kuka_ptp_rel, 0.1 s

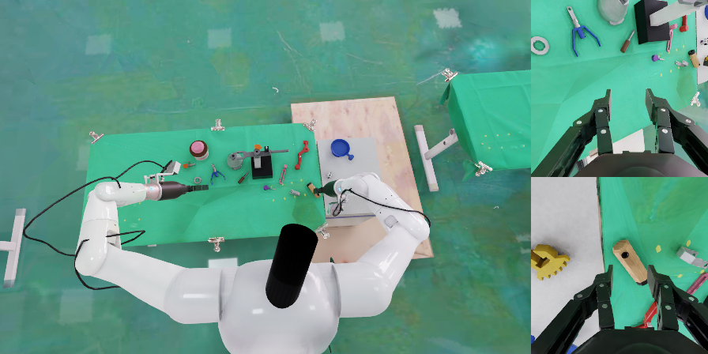R joints 69 -45 -61 78 -115 -63 -65, 400 -246 62, 18 20 -96, -3 98 19, 43. L joints -72 26 51 -58 65 74 -68, 394 289 218, 26 -55 -80, -10 -83 54, 43. Camera 55 30 1415, 30 -1 -95, -3 -100 0

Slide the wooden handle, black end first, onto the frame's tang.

R: PTP_REL {A1 0.10, A2 -0.28, A3 -0.88, A4 0.44, A5 -0.90, A6 0.39, A7 -2.61}
R: GRIP(41.7)
L: GRIP(42.1)
